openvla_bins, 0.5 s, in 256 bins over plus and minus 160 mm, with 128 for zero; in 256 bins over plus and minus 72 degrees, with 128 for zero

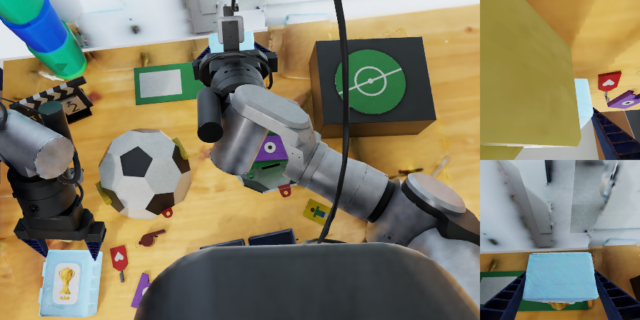R -15 -219 835, -9 -67 74, 99 -10 3, 87. L -321 180 819, -3 71 71, 100 4 0, 87. Camera 888, 0 -26 -97

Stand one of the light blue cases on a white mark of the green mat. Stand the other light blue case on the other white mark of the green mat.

129 129 133 128 128 128 113 128 128 128 128 128 128 115
